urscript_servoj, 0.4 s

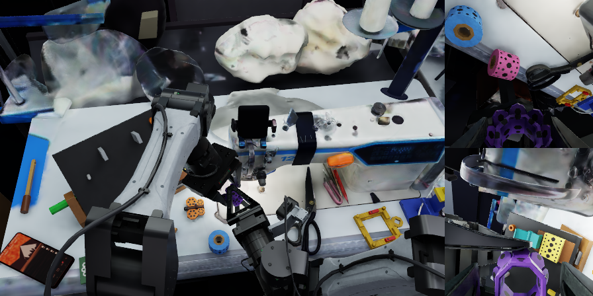R joints 71 82 18 61 56 77, 236 36 176, 97 25 -3, 4 -26 -96, 61. L joints -17 95 87 -83 26 -60, 251 53 176, -17 -40 -90, 70 -69 18, 44. Camera -95 109 820, 58 -7 -81, -13 -99 0
servoj([1.2333, 1.4250, 0.3115, 1.0661, 0.9799, 1.3487]) # right
rq_move(96) # right
servoj([-0.3032, 1.6651, 1.5116, -1.4554, 0.4529, -1.0555]) # left
rq_move(140) # left

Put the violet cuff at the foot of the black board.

servoj([1.4087, 1.3171, 0.2453, 1.0033, 1.1537, 1.3728]) # right
rq_move(94) # right
servoj([-0.2996, 1.6638, 1.5119, -1.4410, 0.4572, -1.0512]) # left
rq_move(180) # left
